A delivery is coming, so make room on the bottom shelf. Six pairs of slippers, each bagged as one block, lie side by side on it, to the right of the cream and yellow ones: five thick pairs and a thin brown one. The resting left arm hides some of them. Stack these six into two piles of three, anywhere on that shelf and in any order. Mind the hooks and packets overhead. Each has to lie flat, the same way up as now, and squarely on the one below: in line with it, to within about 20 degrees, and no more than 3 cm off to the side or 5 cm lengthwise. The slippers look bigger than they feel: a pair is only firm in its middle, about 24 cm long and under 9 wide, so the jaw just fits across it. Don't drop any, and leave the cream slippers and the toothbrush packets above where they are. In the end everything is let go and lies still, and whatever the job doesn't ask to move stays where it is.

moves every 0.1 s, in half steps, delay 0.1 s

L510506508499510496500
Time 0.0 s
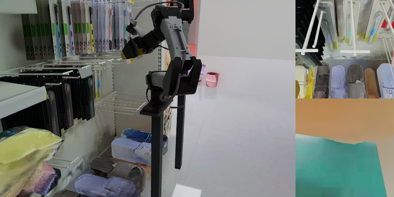C519 R516512676422554532538499593094 L481534479422554530537501593094

L521510514501520492500
L534518525501534485500
L544520533500544483500
L549522536499548480500
L553522542497554480500
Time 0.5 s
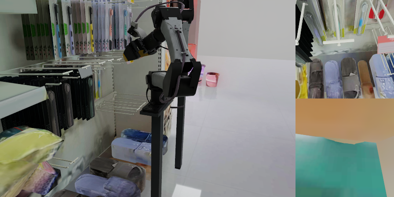C519 R516512676422554532538499593094 L485536483431560540550499587094

L555522543494554481500
L555524543490554480500
L555526547486552480500
L556530552483552481500
L556532556477550481500
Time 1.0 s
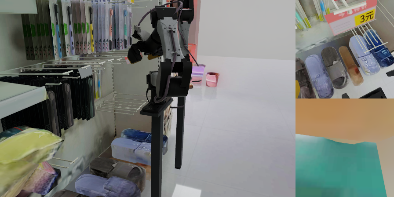C519 R516512676422554532538499593094 L494541491455569556574495567094

L558534559476552483500
L558534563474552482500
L558538563473552482500
L557540565471548481500
L556544564471546481500
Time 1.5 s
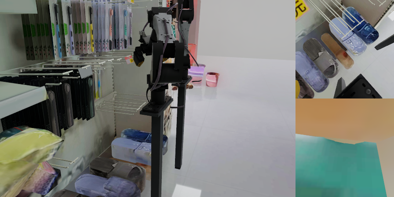C519 R516512676422554532538499593094 L504547503480582554590495542094

L544534543478534484500
L543538541480530484500
L545540548480526484500
L544546550478526486500
L543556547476520485500
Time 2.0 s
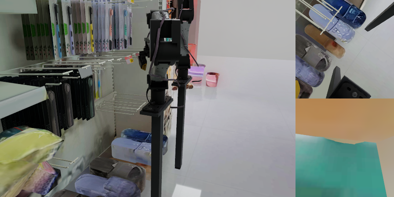C519 R516512676422554532538499593094 L511554515496590543596492525094

L543558547478516486500
L542560543478514486500
L539566539477512487500
L536568541481508489500
L534564536483506489500
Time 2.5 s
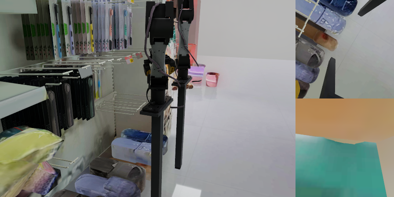C519 R516512676422554532538499593094 L517566526506596528598489517094

L532568530481502489500
L528568534483500488500
L526566528483498489500
L524570523484498490500
L525572526486496491500
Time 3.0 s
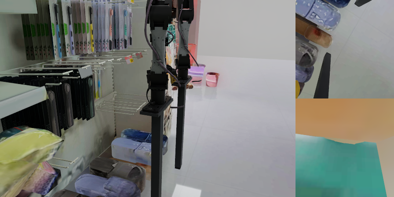C519 R516512676422554532538499593094 L521581535510598517598487517094

L522572521486496493500
L519576518484494492500
L516576521487492493500
L515576522487490493500
L508574524491488497500
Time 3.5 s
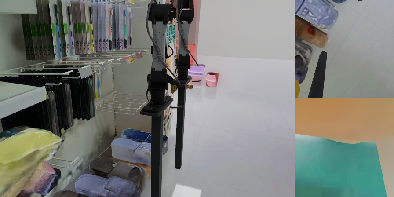C519 R516512676422554532538499593094 L524597540512599509597486521094

L504574529493486495500
L501574539497484497500
L503548533499486497500
L500548536503484499500
L495556543506480502500
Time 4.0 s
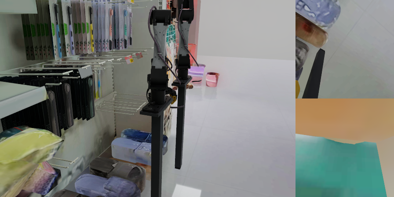C519 R516512676422554532538499593094 L524613543512599504595487528094

L489574543505478504500
L488556528501480504500
L485558531504478508500
L483564541510476512500
L481578542510474514500
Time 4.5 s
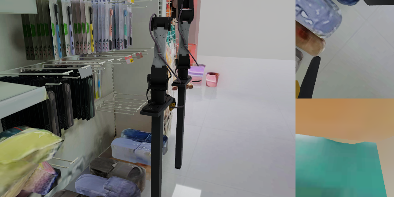C519 R516512676422554532538499593094 L523626548510599508592488537094

L480560525504478512500
L479560529509476516500
L480564539514472520500
L480570538514472520500
L474572531517468525500
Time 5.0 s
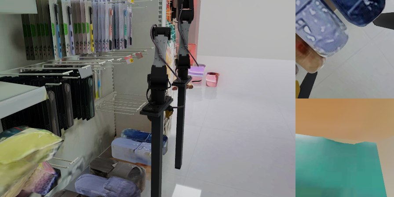C519 R516512676422554532538499593094 L520640553500599516587492549094

L468570537522464527500
L458566540525460530500
L450558538527458531500
L443550541529458532500
L440546544529458532500
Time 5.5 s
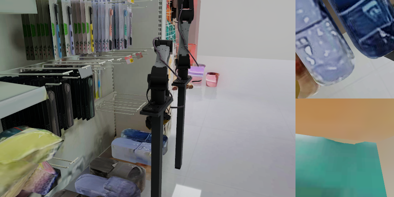C519 R516512676422554532538499593094 L514654559481594528576496565094

L433544550529456532500
L430542554530456530500
L445526540522466523500
L445522542522466523500
L439526552523462525500
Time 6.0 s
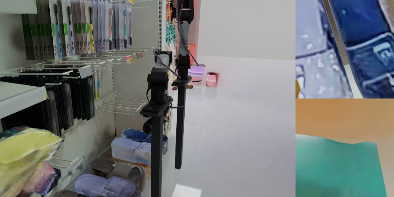C519 R516512676422554532538499593094 L505663568460584536562495579094

L447524542518468521500
L445518542515464522500
L445514546515462522500
L453510547519466519500
L455500543515468516500
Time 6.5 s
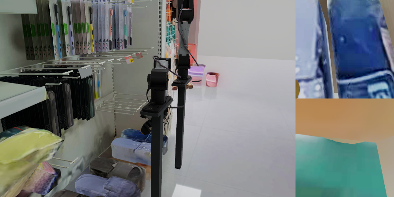C519 R516512676422554532538499593094 L498668579445576535547493588094

L458498534510470514500
L460496535510472514500
L466496528510476512500
L474508514509482510500
L476518502506486506500
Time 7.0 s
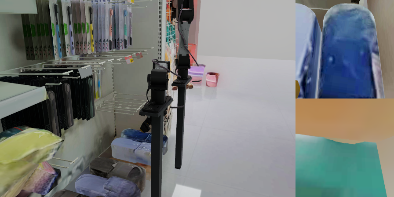C519 R516512676422554532538499593094 L494667588436570531535491593094

L477526492502490505500
L480526491500492506500
L480524495502492507500
L484520498502492505500
L484518498502494505500
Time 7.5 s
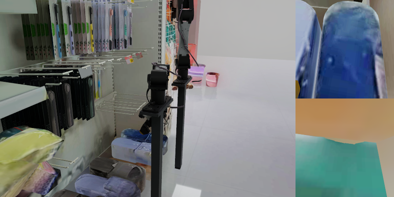C519 R516512676422554532538499593094 L493671588435570530533490594094

L484512498502494505500
L482510496501494504500
L484506496501494504500
L484504496502494505500
L484504496502494505500
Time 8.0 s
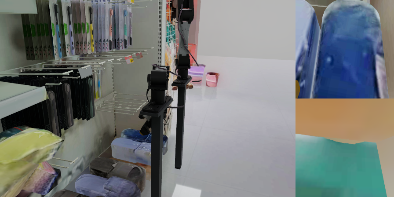C519 R516512676422554532538499593094 L493673588435570530532490594094

L485504495500494506500
L487504495501496504500
L491502497
L494500498
hold
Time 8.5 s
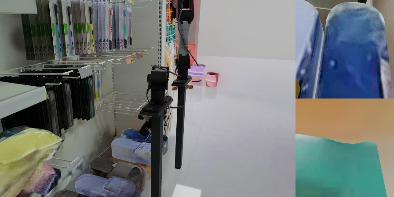C519 R516512676422554532538499593094 L491673587433568528530491595094

hold
hold
L503512510503500499500
L503524516504500499500
L502534513
L501538503503500499500
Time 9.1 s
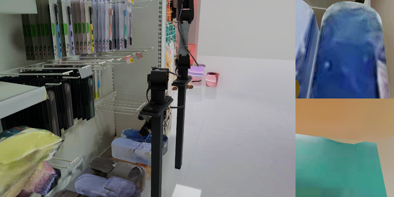C519 R516512676422554532538499593094 L491675590432567530530488595094

L501538496
L501536496
L500530500503500499500
L502526501
L502516511504500499500
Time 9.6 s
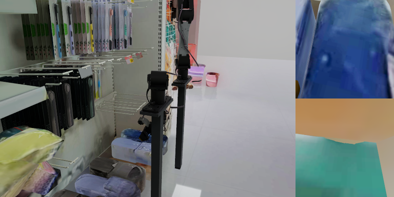C519 R516512676422554532538499593094 L491683589432567531530486594094

L502508524509500499500
L503500533511500500500
L504498536511500500500
L504500525502506501500
L503502514494510504500
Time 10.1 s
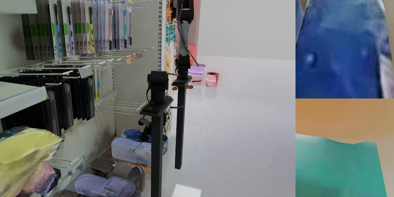C519 R516512676422554532538499593094 L492685593432565535530481594094

L503510510481522510500
L503518510473532516500
L504528501471530515500
L503534492474526512500
L501530485480518508500
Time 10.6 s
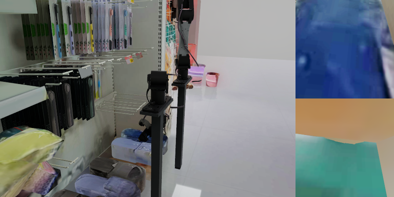C519 R516512676422554532538499593094 L492689594432564536541492591094

L502524482485512505500
L503510492490508503460
L503506497493506502460
L503504497494506500460
L503504497494506500460
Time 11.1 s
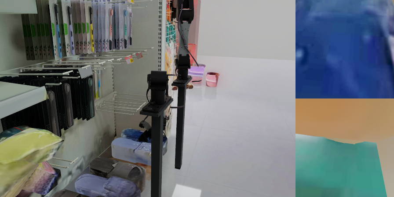C519 R516512676422554532538499593094 L491691592432564536545498589080

L505476517498506499460
L508446537503506499460
L505432534503506497460
L503420539506506496490
L503410544512510491490
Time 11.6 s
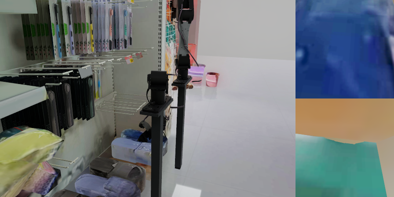C519 R516512676422554532538499593094 L491691590433565535546500589079

L503402544517512489490
L513398534515516486490
L525400526514520486490
L539398516512524483490
L547394511512526483490
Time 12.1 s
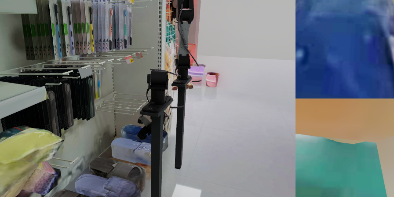C519 R516512676422554532538499593094 L492679586441568544552490585079

L559388502510528484490
L568384499508532484490
L581382487503536486490
L592382475497542486490
L590398473495542490490
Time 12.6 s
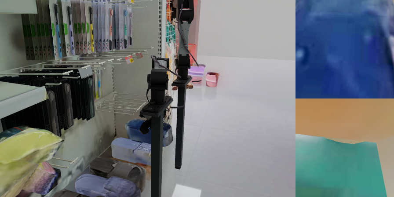C519 R516512676422554532538499593094 L500663576455574551562485577079

L586412480494540492490
L583424483496536492490
L566436494498528493490
L567442490498528495490
L570444483493532495490
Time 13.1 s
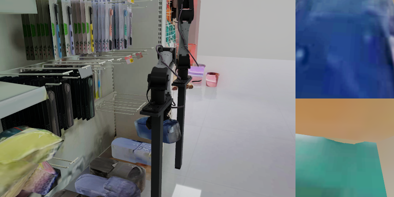C519 R516512676422554532538499593094 L512653566468580551575489565079

L578444473490534499490
L582448466488538498490
L580450467488536498490
L573454473491532497490
L557460489495524496490
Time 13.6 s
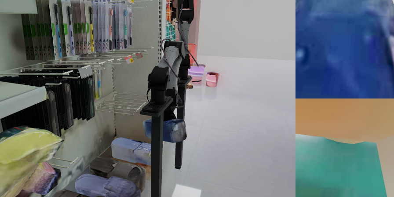C519 R516512676422554532538499593094 L524648556476586546586497550079

L550464492498522495490
L544466490495520496490
L545466488495520496490
L538468495498516495490
L535470498499516496490
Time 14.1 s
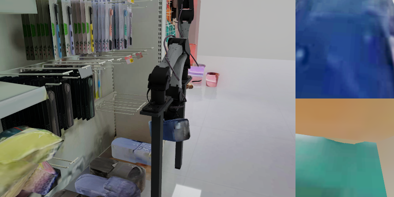C519 R516512676422554532538499593094 L530646551481588543591500542079

L533470497499514496490
L534470495499516497490
L536470496499516496490
L534470493498516495490
L532472492497514497490
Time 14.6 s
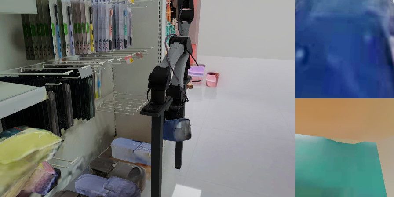C519 R516512676422554532538499593094 L532645549482589541593501537079

L530472498499512496490
L525474502502510494490
L521474506502508494490
L521474506504508495490
L521474507504508495490
L521474507504508495490
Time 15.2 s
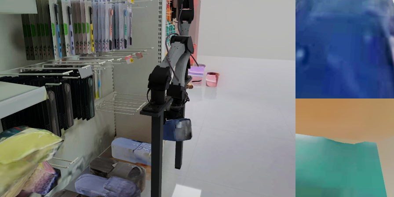C519 R516512676422554532538499593094 L533645547483590540594502535079

L518478509504506495490
L513486505
L504496499
hold
hold
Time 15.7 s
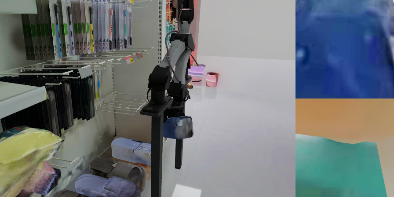C519 R516512676422554532538499593094 L536642548486590542595500532079

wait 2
L515488482493508502490
L527476465489516502490
L554456456485528499490
L569446455486536497490
L581432463486542493490
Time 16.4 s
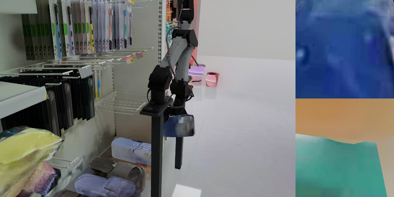C519 R516512676422554532538499593094 L540637542488593536598504522079

L587426470486544493490
L591414477487544489490
L595404485490546486490
L594388500494546481490
L596376511498544476490
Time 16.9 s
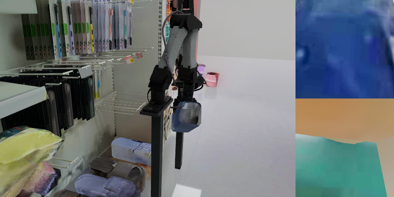C519 R516512676422554532538499593094 L554620533499597526600503492079

L584366515501542473490
L573360516504538472490
L557354512504534470490
L548350513507532469490
L538346512510528467490
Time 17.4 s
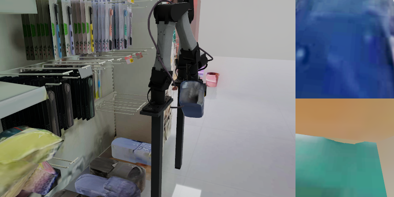C519 R516512676422554532538499593094 L564594531516596523594492468079

L527342514511524468490
L510342512514520467490
L503340510514520467490
L488342504518516468490
L480344501520514469490
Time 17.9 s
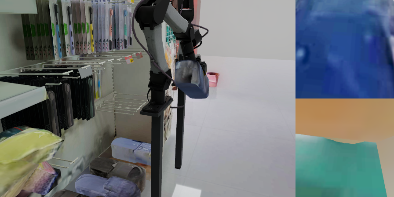C519 R516512676422554532538499593094 L561566529532591524588481456079

L468346499523510470490
L462346499527508471490
L453350496530504475490
L448352492533500478490
L443356482536494481490
